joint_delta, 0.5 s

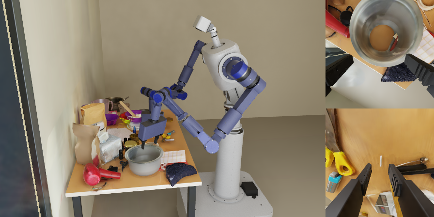R joints -42 95 55 -83 8 109 -43, 427 -112 39, -2 -7 -100, 98 -18 0, 26. L joints 28 79 -68 -99 -35 116 19, 479 360 185, 16 -20 -97, -80 -60 0, 81. Camera 560 1774 902, -10 -93 -34, -99 11 0

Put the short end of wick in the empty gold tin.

R500500500500500500500487 L500503503500502500497501
